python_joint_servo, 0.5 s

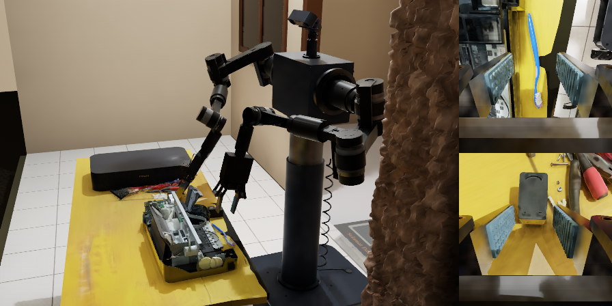R joints -19 97 -57 43 87 102, 504 -112 34, 42 -28 -87, -56 -83 0, 42. L joints 9 49 -112 -70 80 19, 420 197 89, 23 -5 -97, -97 1 -23, 48. Camera 950 1675 873, -32 -88 -34, -94 35 0
right.servo_j([-0.326, 1.697, -0.989, 0.757, 1.524, 1.778])
right.gripper.move(0.042)
left.servo_j([0.151, 0.847, -1.951, -1.221, 1.398, 0.329])
left.gripper.move(0.048)

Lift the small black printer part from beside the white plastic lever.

right.servo_j([-0.332, 1.697, -0.985, 0.748, 1.521, 1.777])
right.gripper.move(0.043)
left.servo_j([0.138, 0.844, -1.955, -1.235, 1.395, 0.328])
left.gripper.move(0.050)
